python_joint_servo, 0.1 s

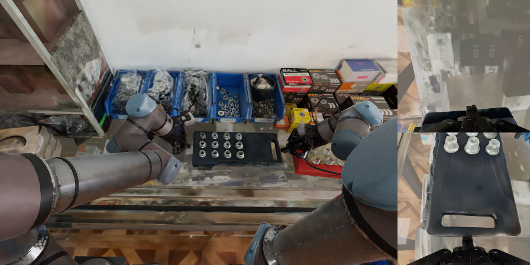R joints 54 -81 127 -124 -67 53, 454 -352 41, 8 42 -91, 100 -3 8, 0. L joints 54 -72 126 -162 -107 55, 467 47 40, 7 -41 -91, 100 -3 9, 0. Camera 77 1 759, 54 0 -84, 1 -100 1
right.servo_j([0.934, -1.406, 2.211, -2.173, -1.170, 0.917])
right.gripper.move(0.000)
left.servo_j([0.949, -1.259, 2.203, -2.824, -1.862, 0.964])
left.gripper.move(0.000)

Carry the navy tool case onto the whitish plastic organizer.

right.servo_j([0.936, -1.386, 2.220, -2.200, -1.169, 0.919])
left.servo_j([0.945, -1.237, 2.205, -2.847, -1.860, 0.960])
